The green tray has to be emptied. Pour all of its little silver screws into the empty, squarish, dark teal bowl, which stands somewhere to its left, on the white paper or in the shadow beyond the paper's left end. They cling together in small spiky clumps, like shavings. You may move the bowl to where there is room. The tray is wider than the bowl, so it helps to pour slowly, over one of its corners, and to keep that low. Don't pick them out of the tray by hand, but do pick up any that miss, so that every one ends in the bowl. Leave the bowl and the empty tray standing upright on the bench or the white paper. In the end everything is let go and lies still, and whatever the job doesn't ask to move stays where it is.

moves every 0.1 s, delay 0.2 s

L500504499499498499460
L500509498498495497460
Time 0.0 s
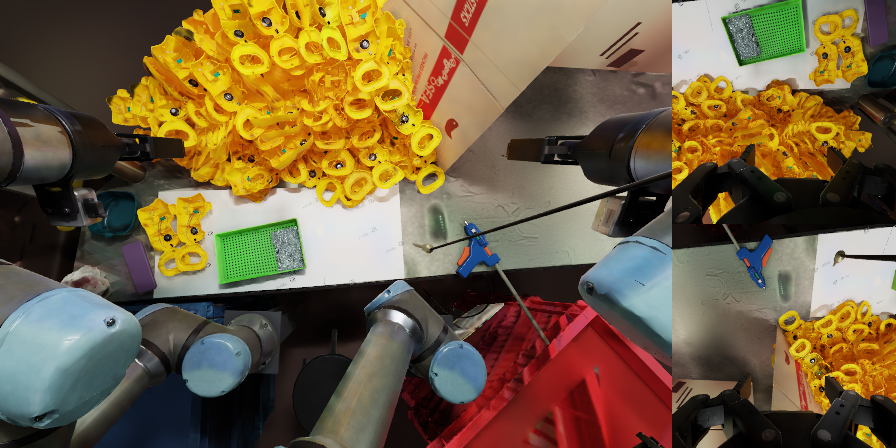C579 R575598299500589546400499501088 L426601300501590544400500502087

L500518496495490494460
L500525494493487492460
L501535492490482489476
L501541491489479487485
L501547490487475484500
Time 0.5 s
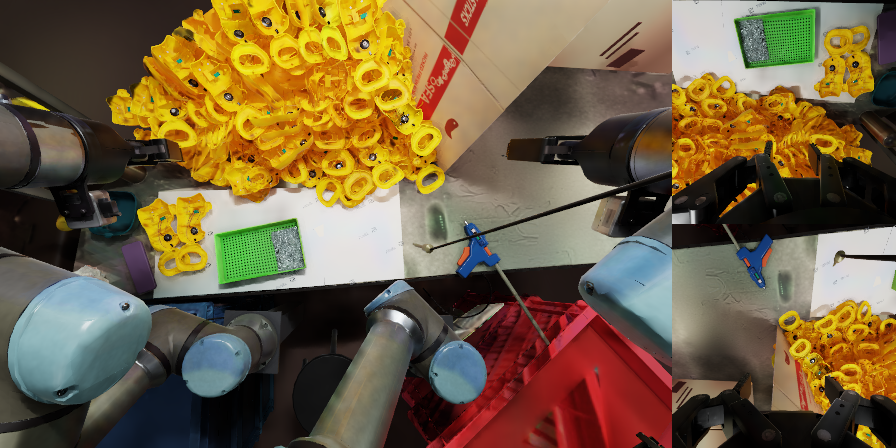C579 R575598299500589546400499501088 L426610298504593536402510483032

L501548490487474484500
L502550489487473483500
L502549489487474484500
L501549489487473483500
L501549489486474484500
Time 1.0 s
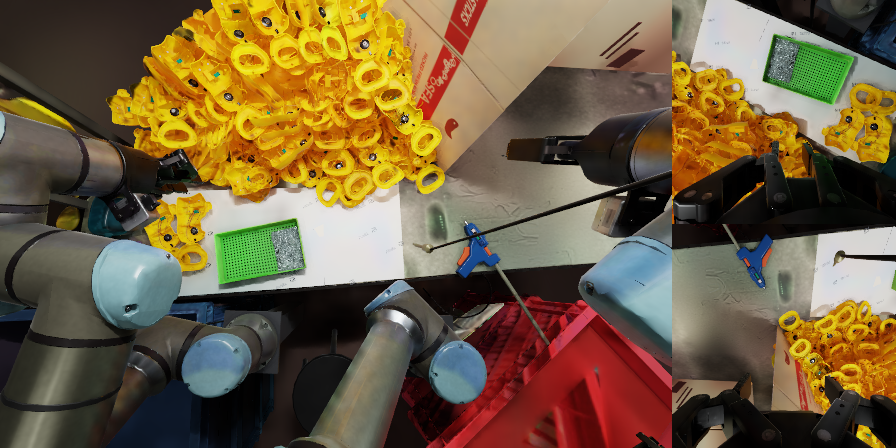C579 R575598299500589546400499501088 L426630293515597521419524446032

L501550489486473484500
L502549489486474484500
L502549489487473483500
L502548489487474483500
L502549489487473484500
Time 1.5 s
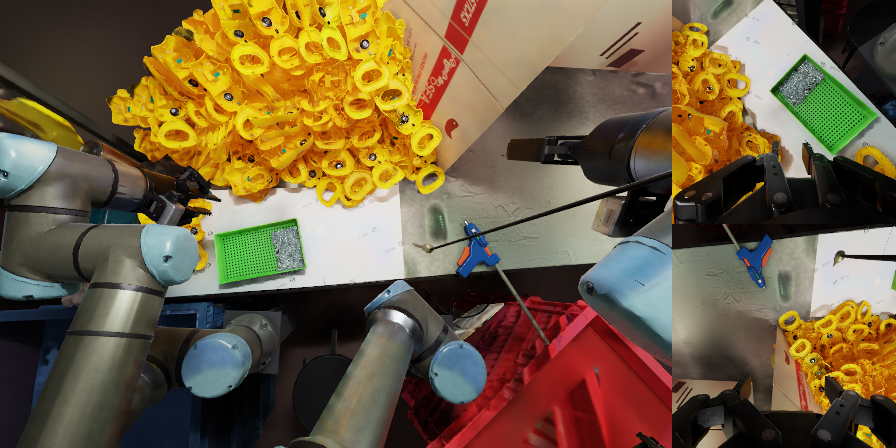C579 R575598299500589546400499501088 L427654288535593510460524412032

L501548489486474484500
L501547490487474484500
L501545490488476484500
L502538492490479487500
L501532493491483489500
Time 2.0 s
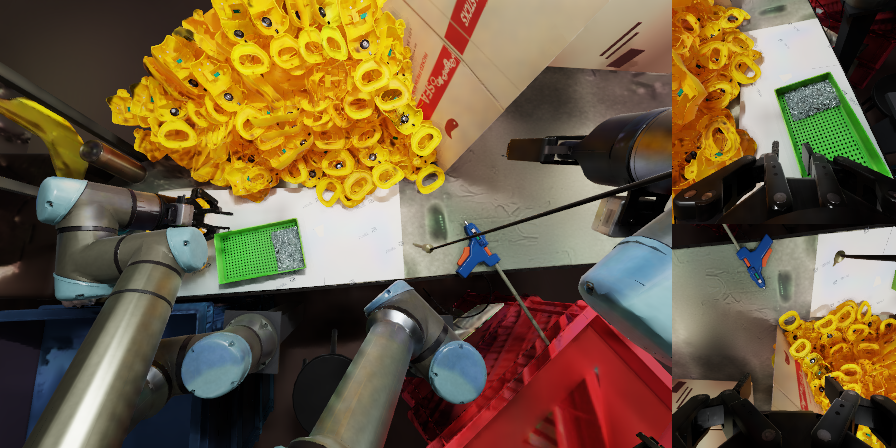C579 R575598299500589546400499501088 L427673284552585509499511401032

L501522495493488493500
L500517496495491494500
L500508498498495497500
L500504499
hold
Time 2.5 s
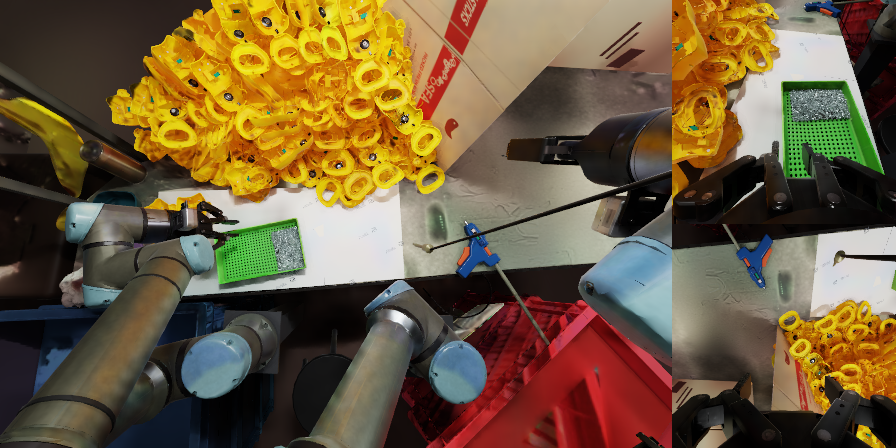C579 R575598299500589546400499501088 L428683282560579512519500402032

hold
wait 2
L504505501
L507511503
L514523505
L518529506
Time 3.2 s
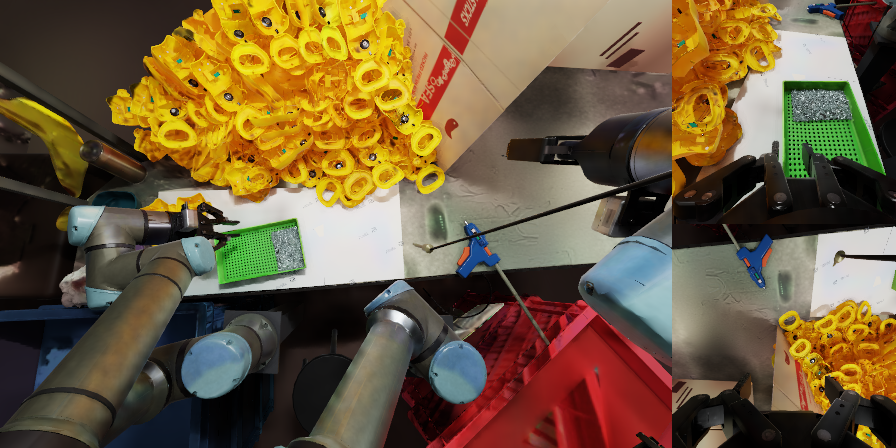C579 R575598299500589546400499501088 L429686283560579512519501402032

L517529504
L513523503
L508515501
L506510501
L502505500
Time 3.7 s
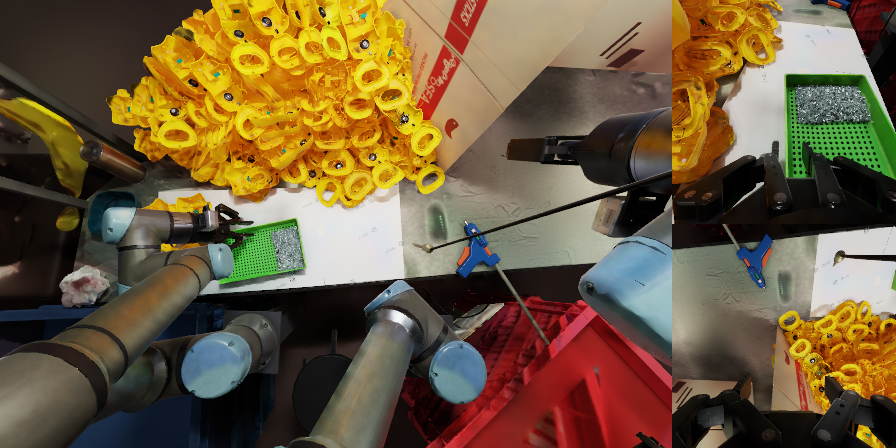C579 R575598299500589546400499501088 L435695284560579512519500402032

L500503500
hold
hold
hold
L500501500499499500468
L500501500499499500468
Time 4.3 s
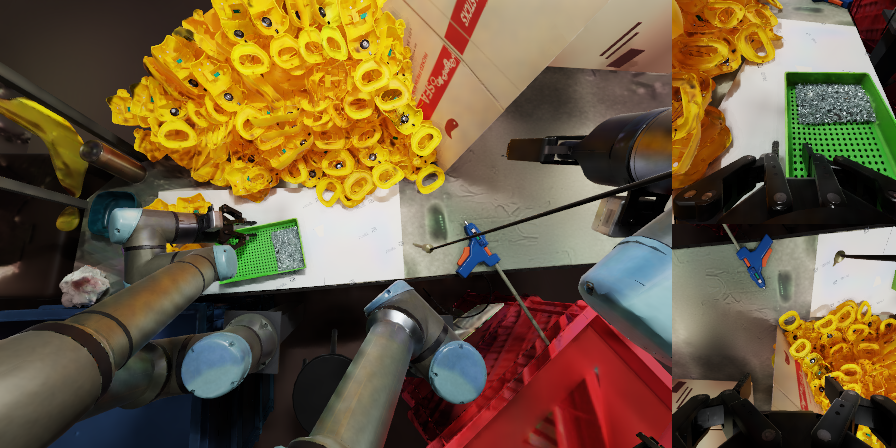C579 R575598299500589546400499501088 L436696284560579512519500402032

L500500500500499500468
L500500500500500500483
hold
hold
hold
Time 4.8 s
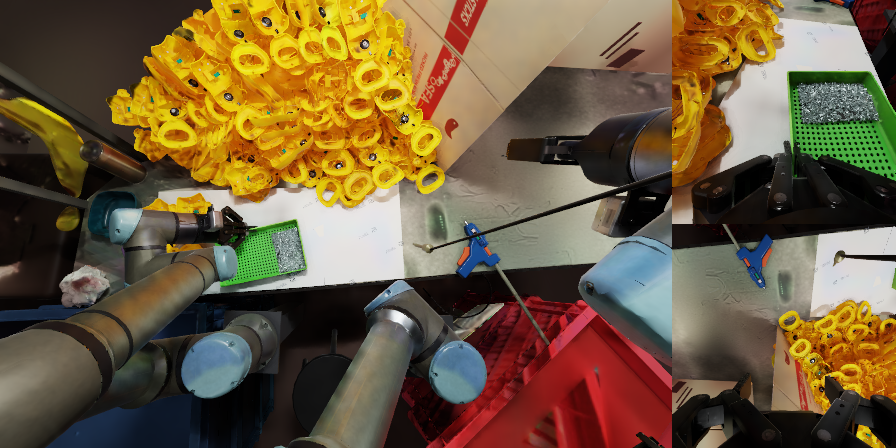C579 R575598299500589546400499501088 L436697284560579512520500402004

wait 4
L500494500
L500488500
L500475500
L500468501
L500469501
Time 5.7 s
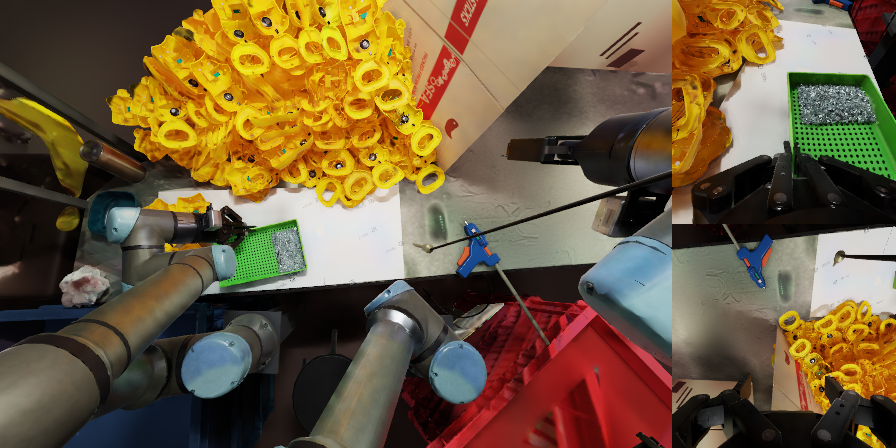C579 R575598299500589546400499501088 L436691284560579512520499402004

L500478501
L500489501
L500495501
hold
hold
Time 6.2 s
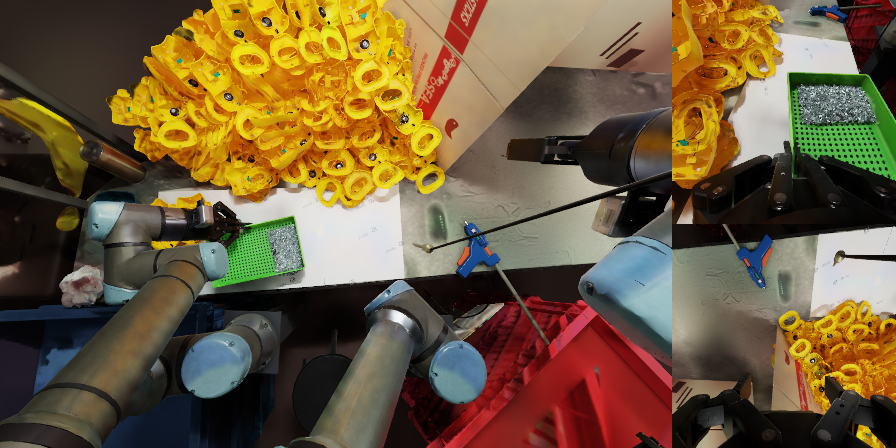C579 R575598299500589546400499501088 L436684284560579512520499402004

hold
L496496499500498502495
L491494498500497503495
L481489496499493505495
L475488494499490506495
L464481493498485509495
L459478491498483511495
